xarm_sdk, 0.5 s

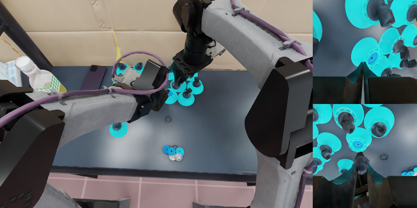R 395 -44 110, 9 -1 -100, -77 -63 -7, 16. L 371 9 38, 62 -11 -78, 63 -53 57, 0. Camera 71 8 578, 45 4 -89, 4 -100 -2
right.set_servo_cartesian([395.0, -43.7, 110.1, -176.1, -3.5, -51.0])
right.set_gripper_position(155)
left.set_servo_cartesian([371.2, 9.1, 37.6, 143.8, -14.9, 60.5])
left.set_gripper_position(0)

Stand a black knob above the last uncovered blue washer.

right.set_servo_cartesian([406.6, -23.8, 101.8, -175.8, -0.6, -55.3])
right.set_gripper_position(89)
left.set_servo_cartesian([370.2, 9.8, 35.7, 144.4, -15.0, 60.3])
